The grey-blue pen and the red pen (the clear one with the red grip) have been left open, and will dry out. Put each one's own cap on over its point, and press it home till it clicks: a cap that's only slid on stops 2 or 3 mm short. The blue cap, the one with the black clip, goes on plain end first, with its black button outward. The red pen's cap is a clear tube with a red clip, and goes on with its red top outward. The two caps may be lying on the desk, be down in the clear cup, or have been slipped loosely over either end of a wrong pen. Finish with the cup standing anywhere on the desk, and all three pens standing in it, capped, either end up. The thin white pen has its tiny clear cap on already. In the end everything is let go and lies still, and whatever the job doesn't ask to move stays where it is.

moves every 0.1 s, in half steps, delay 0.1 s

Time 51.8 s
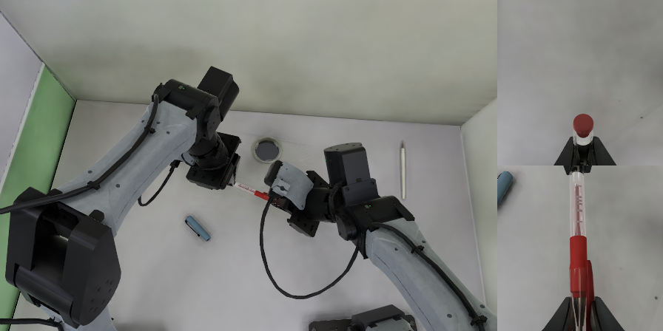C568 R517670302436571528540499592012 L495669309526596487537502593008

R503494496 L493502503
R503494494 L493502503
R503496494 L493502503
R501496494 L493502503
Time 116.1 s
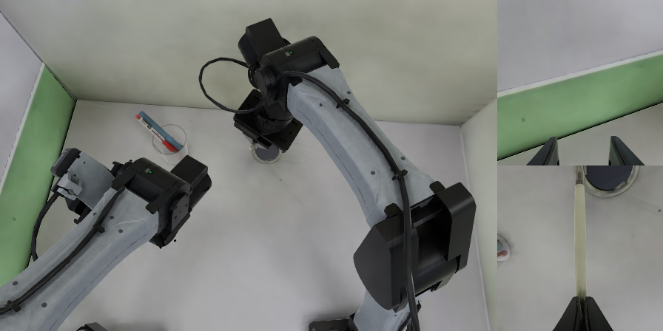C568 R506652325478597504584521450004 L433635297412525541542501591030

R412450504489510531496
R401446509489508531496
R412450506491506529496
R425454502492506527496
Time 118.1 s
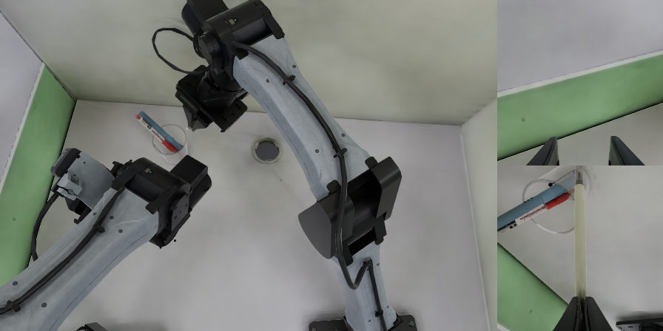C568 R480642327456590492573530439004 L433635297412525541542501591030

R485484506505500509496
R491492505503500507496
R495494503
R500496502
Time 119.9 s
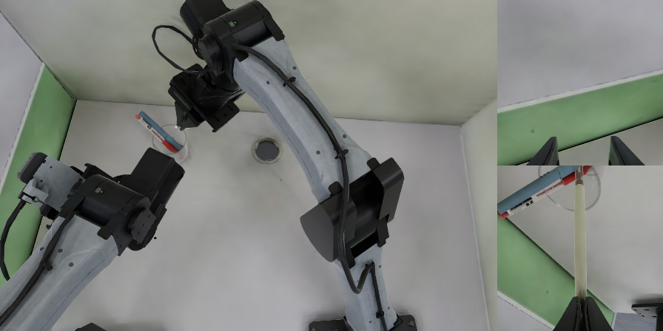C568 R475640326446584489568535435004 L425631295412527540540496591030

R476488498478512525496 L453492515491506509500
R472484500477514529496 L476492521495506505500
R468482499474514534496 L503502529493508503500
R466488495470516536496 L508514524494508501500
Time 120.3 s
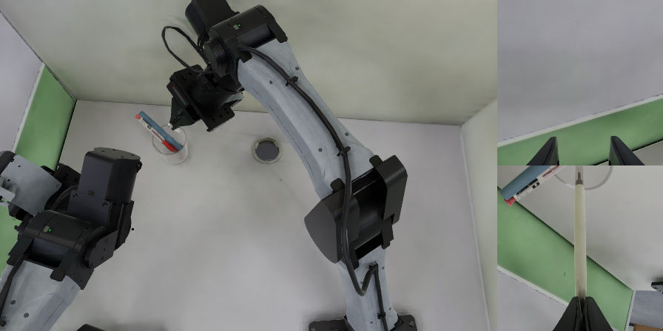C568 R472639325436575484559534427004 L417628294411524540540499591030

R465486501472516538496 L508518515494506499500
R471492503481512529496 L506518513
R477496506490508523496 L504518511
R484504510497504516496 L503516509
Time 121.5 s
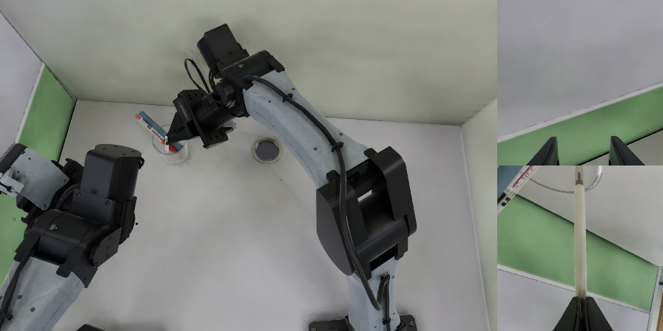C568 R468652323424561479547530417004 L418630297413526542544501590030

R494546511505500507496
R492524511505500507496
R492512511503500505496
R495508507501500504526
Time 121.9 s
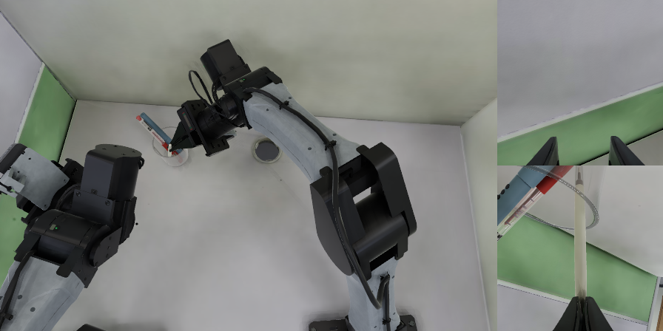C568 R468658323423561481546532417004 L418630297413526542544501590030

R497510504498500502526
R498510502498498502519
R500512502
R500486502
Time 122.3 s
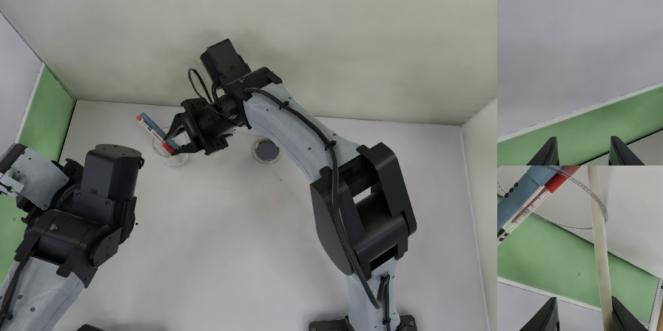C568 R467658324422560481546534418029 L418630297413526542544501590030

R500462502
R500438502
R500426502
R524440488
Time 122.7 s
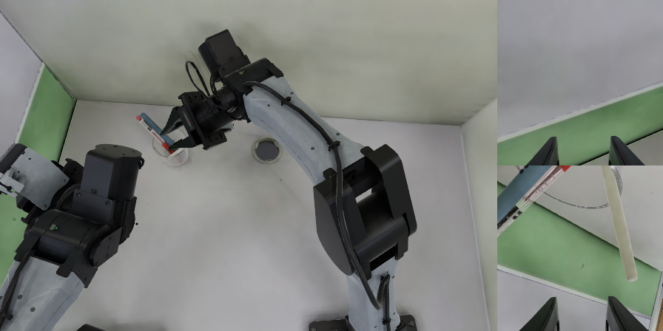C568 R467652325422559481546535418029 L418630297413526542544501590030

R544460477
R558474469
R545478475
R534476475
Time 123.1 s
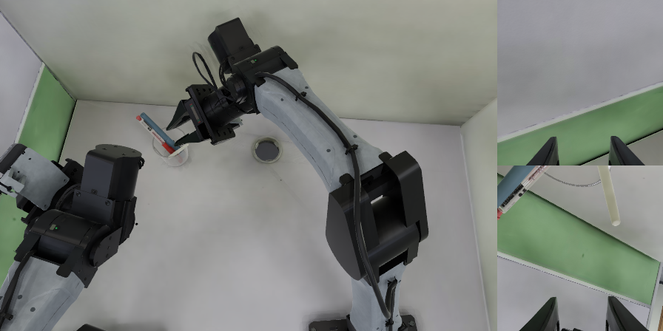C568 R472647323422560481545532417029 L418630297413526542544501590030

R528480476
R530484476
R529484480
R525482482
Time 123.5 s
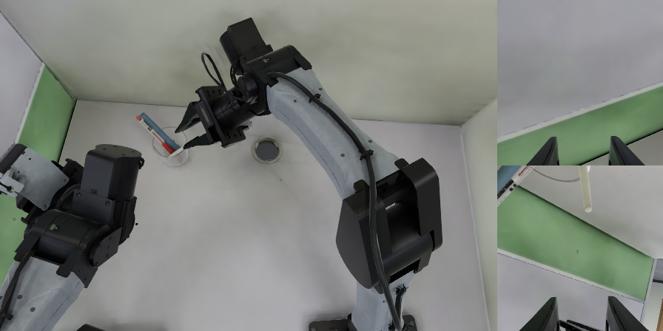C568 R476645321422560481545532417029 L418630297413526542544502590030

R523484481
R521484481
R521484481
R519486483
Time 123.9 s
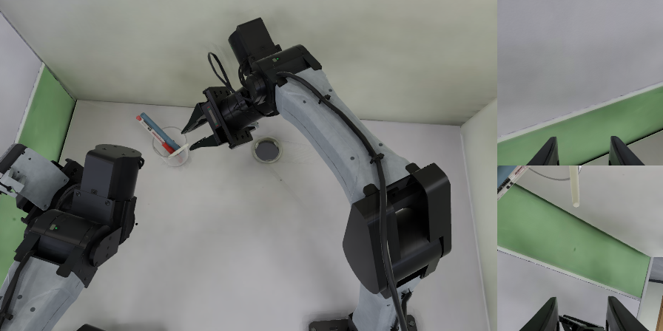C568 R479644320422560481545532417029 L418630297413526542544502590030

R512488486
R508490487
R506492489
R506492489
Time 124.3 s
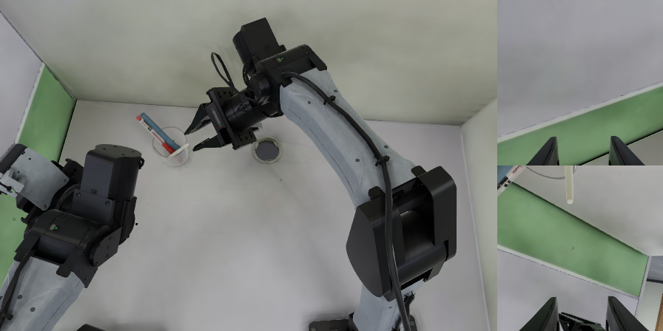C568 R480643320422560481546532417029 L418630297413526542544502590030

R506490489
R506492491
R503494494
hold
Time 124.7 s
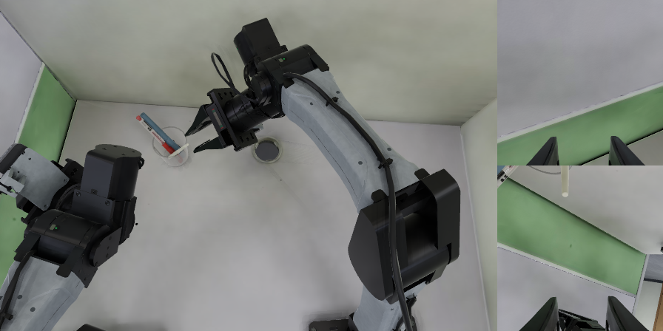C568 R481642318422560480546533418029 L418630297413526542544502590030

hold
hold
hold
hold
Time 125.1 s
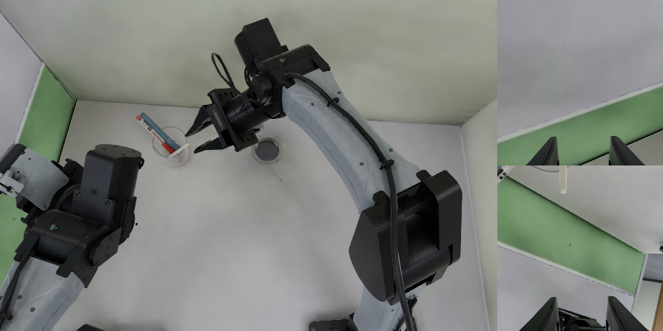C568 R481642318422560480546533418029 L418630297413526542544502590030

hold
hold
hold
hold
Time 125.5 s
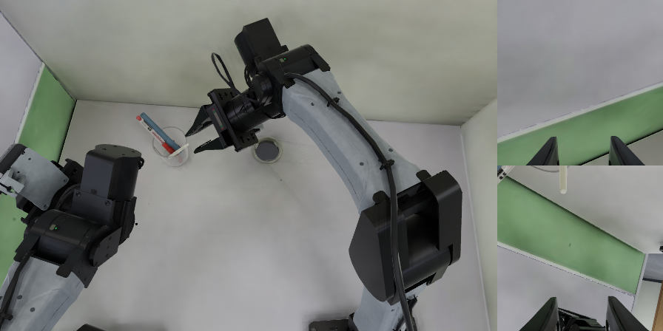C568 R481642318422560480546533418029 L418630297413526542544502590030

hold
hold
hold
hold
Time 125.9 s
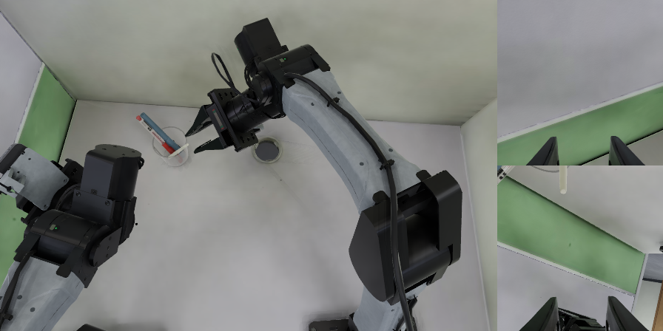C568 R481642318422560480546533418029 L418630297413526542544502590030

hold
hold
hold
hold
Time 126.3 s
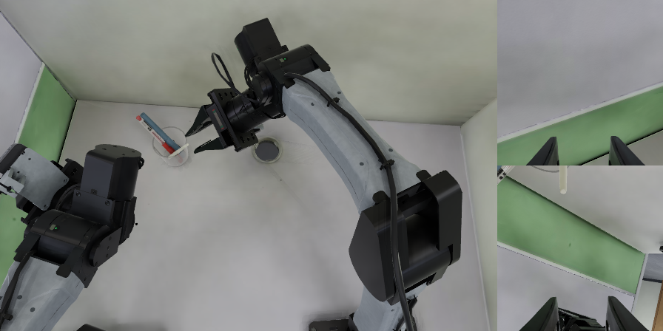C568 R481642318422560480546533418029 L418630297413526542544502590030

done
